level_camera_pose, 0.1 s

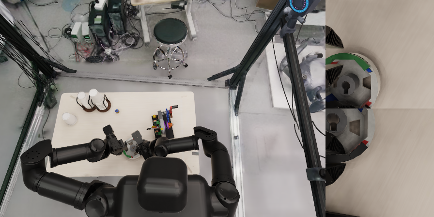R -152 1270 271, -26 87 42, 86 0 52, 14. L -257 1217 208, 3 100 -1, 87 -2 50, 26. Camera 1288, -1 93 38, 100 1 0
R462817318474587542586500552014 L436804302503600499587498550026

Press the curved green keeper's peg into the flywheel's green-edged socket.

R462818318474587542585500552000 L435800302516599504587484547064
